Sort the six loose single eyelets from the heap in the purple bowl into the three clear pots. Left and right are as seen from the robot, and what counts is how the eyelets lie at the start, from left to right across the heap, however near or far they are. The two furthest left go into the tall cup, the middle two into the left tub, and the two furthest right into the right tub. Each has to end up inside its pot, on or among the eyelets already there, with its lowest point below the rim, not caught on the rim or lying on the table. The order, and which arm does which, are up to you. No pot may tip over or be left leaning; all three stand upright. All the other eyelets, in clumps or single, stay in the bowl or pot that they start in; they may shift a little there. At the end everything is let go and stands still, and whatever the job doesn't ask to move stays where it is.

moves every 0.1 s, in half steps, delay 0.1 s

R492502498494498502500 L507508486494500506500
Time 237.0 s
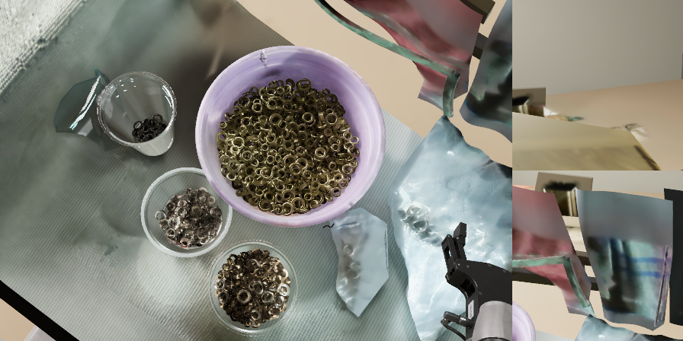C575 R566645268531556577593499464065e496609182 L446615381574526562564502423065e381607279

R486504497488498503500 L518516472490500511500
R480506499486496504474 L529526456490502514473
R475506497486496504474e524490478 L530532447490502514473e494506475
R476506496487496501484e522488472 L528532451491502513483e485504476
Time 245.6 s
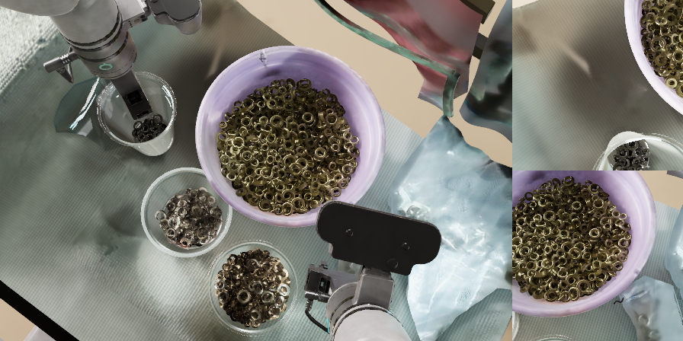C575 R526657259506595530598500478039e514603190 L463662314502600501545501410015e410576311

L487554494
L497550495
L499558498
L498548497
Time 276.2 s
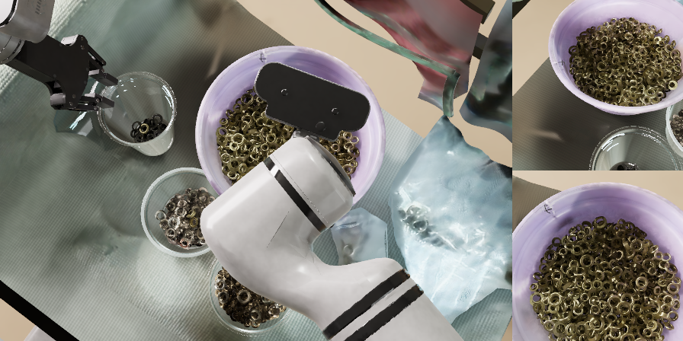C575 R512656285509597523594500465025e535568224 L456650313547588497492500400025e365574311

hold
hold
hold
R509512513500500500512
R517526527500502500512
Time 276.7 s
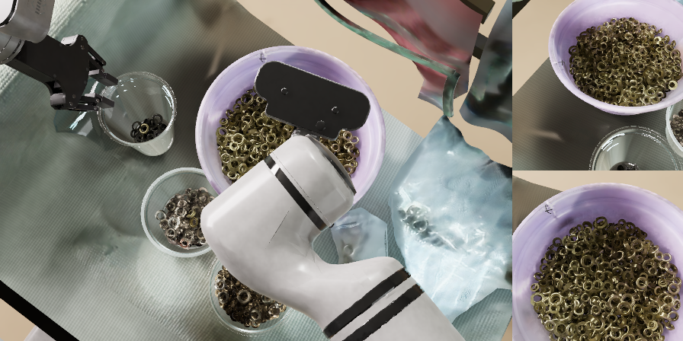C575 R513657286509597523594500465030e534568224 L456650313547588497492500400025e365574311

R522538538500502500508
R523544543
R522546545
R518548543
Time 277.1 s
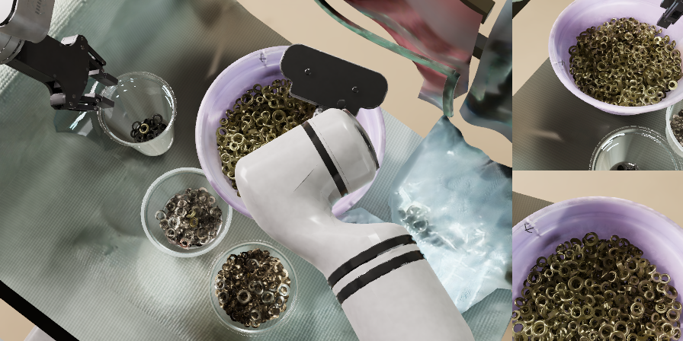C575 R519665295510597523593499464038e530571228 L456650313547588497492500400025e365574311

R518550543
R518552543
R506532527
R495534518
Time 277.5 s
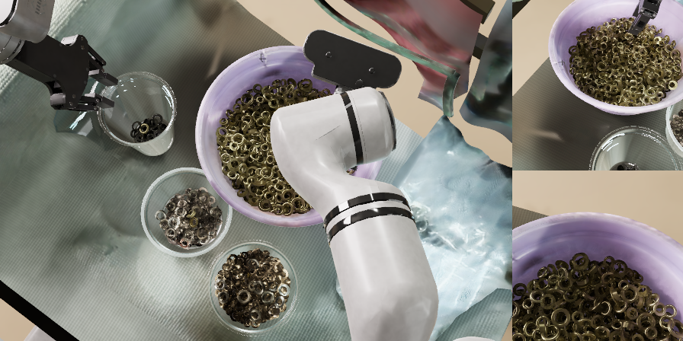C575 R524674302510597523593499464038e523576234 L456650313547588497492500400025e365574311

R501546521
R500540512
R491524508
R493512504
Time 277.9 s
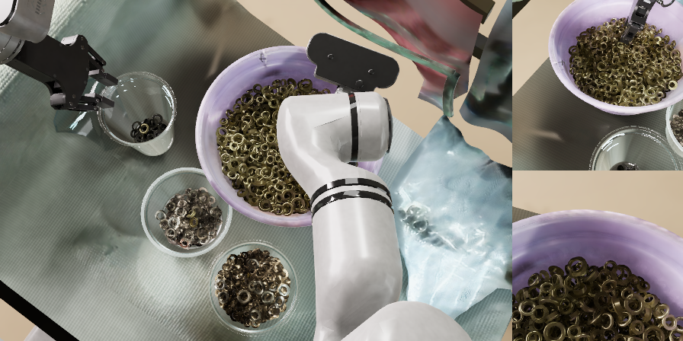C575 R525681305510597523593499464038e517578238 L456650313547588497492500400025e365574311

R494506502
R494506502500498500462
R497508502500498500462
R495506503500500500476
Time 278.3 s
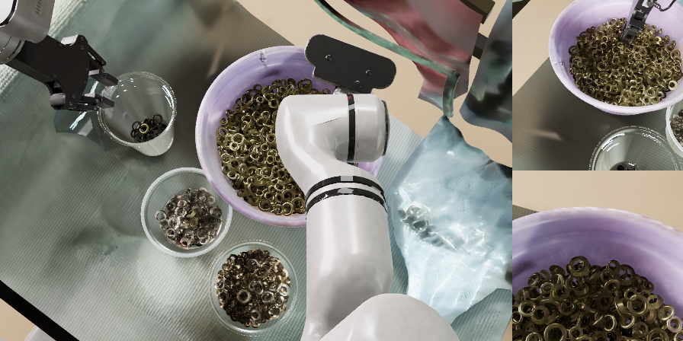C575 R525682305510597523594499465015e515579238 L456650313547588497492500400025e365574311

R496502500500500500486
R494480499500500500486
R498458497500500500486
R498430478
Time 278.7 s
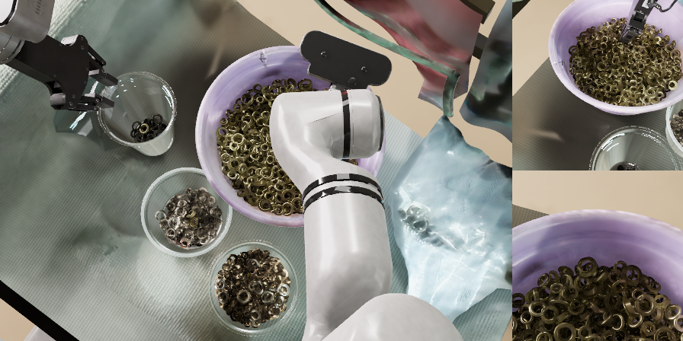C575 R523678306509597524593500464015e519577237 L456650313547588497492500400025e365574311

R490412459
R492430455
R500454460501500497490e539490461
R500482474e519504474
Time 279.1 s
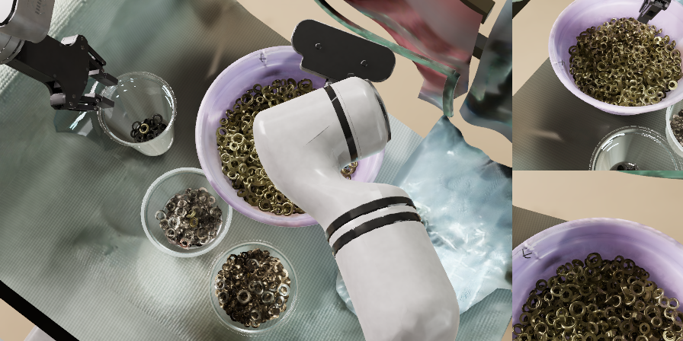C575 R520663298509597524594500465015e528571231 L456650313547588497492500400025e365574311

R505498490
R503502498
hold
hold
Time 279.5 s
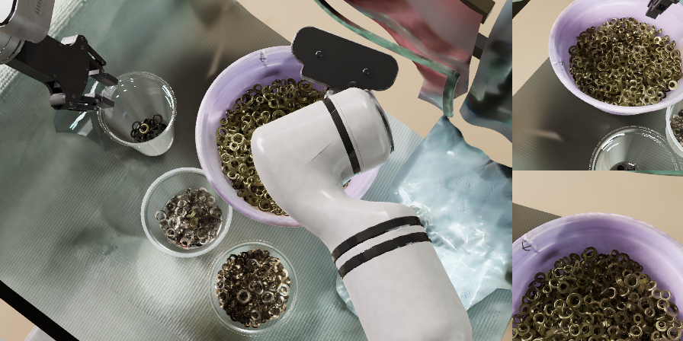C575 R520663297509597524593500464015e530571228 L456650313547588497492500400025e365574311

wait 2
R490500485
R483500470
R479500449502498499490
R474498438
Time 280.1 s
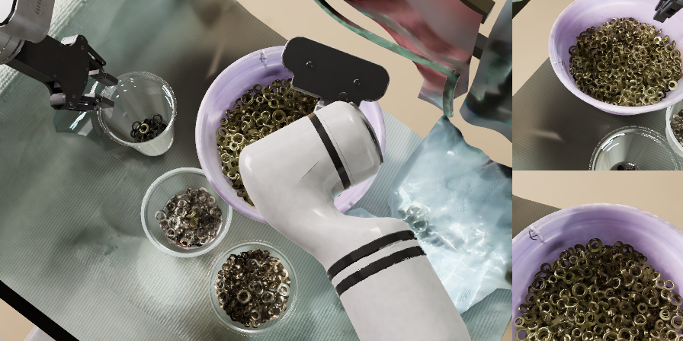C575 R516662292509596525594501465015e532572225 L456650313547588497492500400025e365574311

R479500445
R481498448
R476496440
R472498437
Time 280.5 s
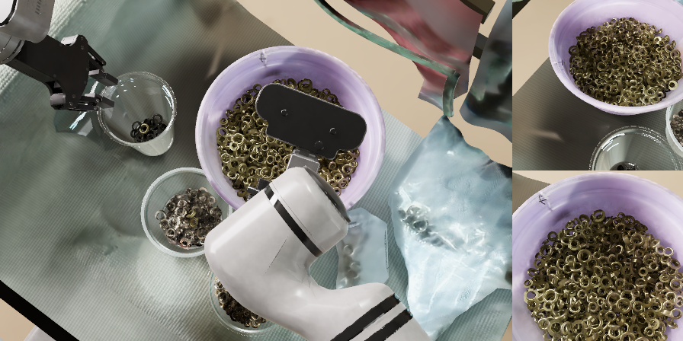C575 R511661282509596526594501465015e535574219 L456650313547588497492500400025e365574311

R473506439e501530464
R472512437501500497490e494538461
R473514451
R479532464
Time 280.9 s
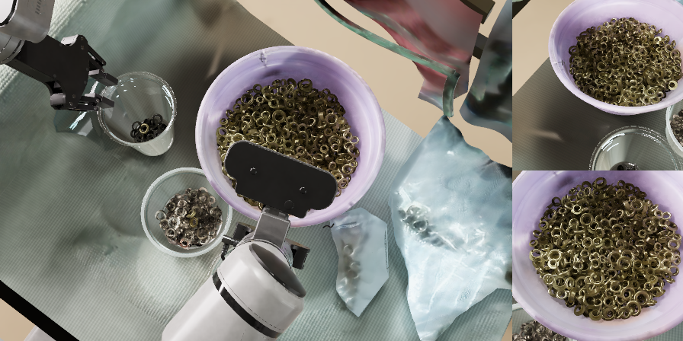C575 R504663268510596526594499465015e535579212 L456650313547588497492500400025e365574311

R484552468
R484540475
R492542491
R497556499
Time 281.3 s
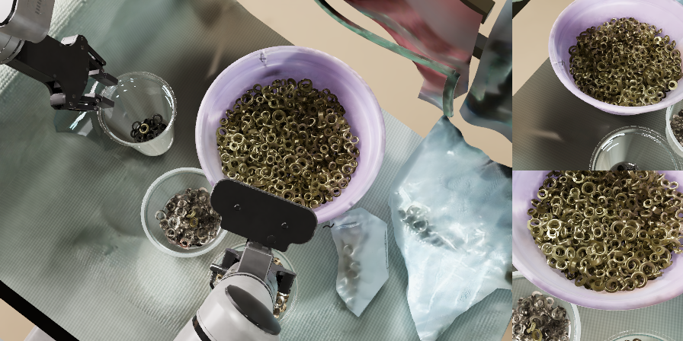C575 R503672264511596526594499465015e533584208 L456650313547588497492500400025e365574311

R496548493
R494530499e486522485
R496516500e491516489
R496508500
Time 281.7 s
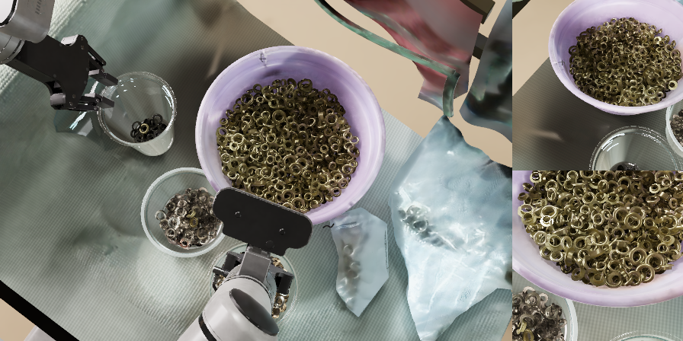C575 R502679264511596526594499465015e531588206 L456650313547588497492500400025e365574311

R498504501503500501514
R500504500503500501512
R498488497500500500509
R501470497
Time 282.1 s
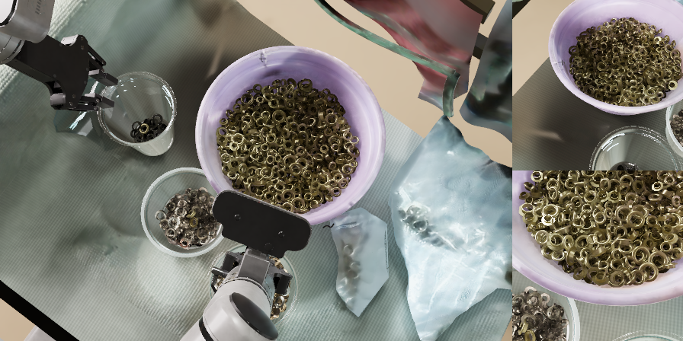C575 R502679264510596527594500465026e531588205 L456650313547588497492500400025e365574311

R511444495
R523428488
R546426475
R562430463
